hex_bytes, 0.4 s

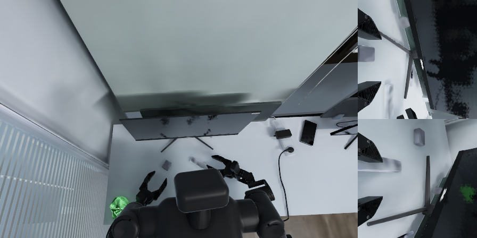R 185 1193 266, -76 45 47, 53 1 85, 59. L -110 1125 169, 49 27 83, 86 0 -51, 72. Camera 1251, -1 91 42, 100 1 0

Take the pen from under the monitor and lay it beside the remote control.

79FD0C8C271F99D867AB880080080080080080052A
